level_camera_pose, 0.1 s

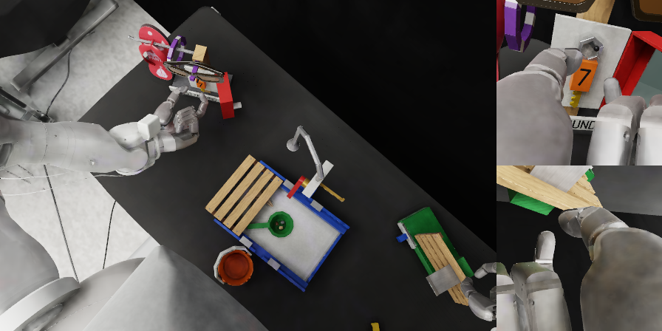R 468 802 -63, -12 96 25, -89 0 -45, 14, tips -39 -87 192, -35 -106 191, -19 -80 96, 0 -82 92, 20 -87 81. L -137 871 376, 38 -22 90, 83 50 -24, 31, tips -44 80 196, -41 118 197, -17 78 100, 1 80 93, 21 83 84. Camera 998, 0 98 21, 100 0 0
R617701234488596525411500455014t500500500i500500500m500500500r500500500l500500500 L466718344538478590583550476031t500500500i500500500m500500500r500500500l500500500

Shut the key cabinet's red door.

R617701234488596525411500455017t500499500i500501500 L466717343539478590583550476034
